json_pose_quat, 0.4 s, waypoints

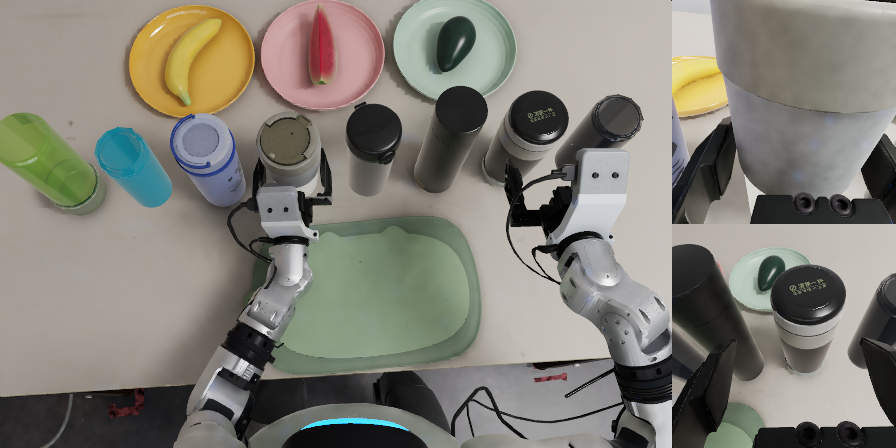R 346 -236 217, 90 6 -43, 3 -100 -7, 82. L 412 73 92, 100 -1 -2, -1 -100 3, 76. Camera 76 16 939, 27 0 -96, -1 -100 0
{"right": {"position": [0.346, -0.236, 0.217], "rotation": [0.039, -0.844, 0.007, -0.534], "gripper": 0.082}, "left": {"position": [0.412, 0.073, 0.092], "rotation": [0.016, 0.716, 0.007, 0.698], "gripper": 0.076}}

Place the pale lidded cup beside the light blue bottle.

{"left": {"position": [0.414, 0.076, 0.081], "rotation": [0.000, 0.714, -0.003, 0.700], "gripper": 0.035}}
